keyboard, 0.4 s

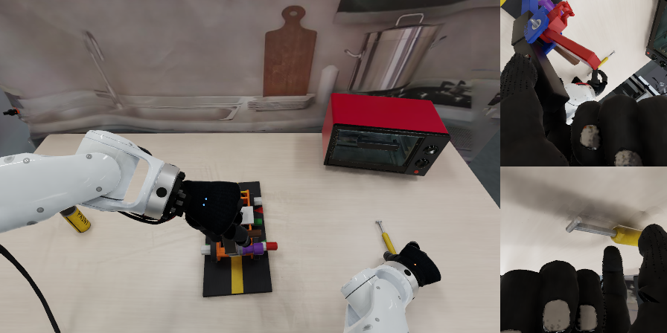R 372 678 310, -5 70 71, -100 0 -7, 24, tips -5 -137 192, 2 -172 187, -4 -127 90, 6 -125 86, 10 -127 69. L -46 445 238, 1 100 4, 100 -2 8, 17, tips -19 144 188, -17 165 179, -11 134 94, -1 132 79, 10 126 67. Camera 699, -1 73 68, 100 2 0

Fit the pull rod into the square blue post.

R> f9 x8 thumb 1 -1 -1 index 1 1 -1 L> x17
